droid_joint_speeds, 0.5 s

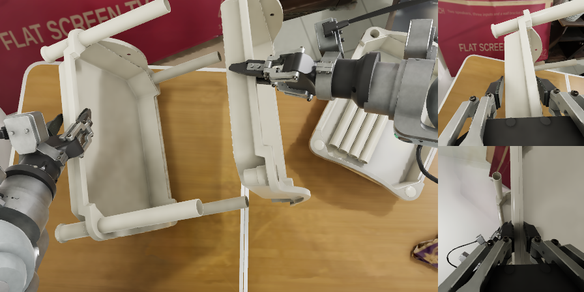R joints 6 43 -43 107 161 -17 30, 492 95 372, 24 85 -46, -5 -46 -89, 15. L joints 102 -25 -59 -133 -103 28 -46, 440 372 278, 72 4 -69, 21 -97 16, 45. Camera 284 118 841, 20 0 -98, 4 -100 0

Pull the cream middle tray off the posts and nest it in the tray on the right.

[0.11, 0.22, 0.13, -0.07, -0.02, 0.22, 0.92, 1.00, 0.35, -0.24, -0.20, 0.22, 0.00, -0.13, 0.75, 0.76]
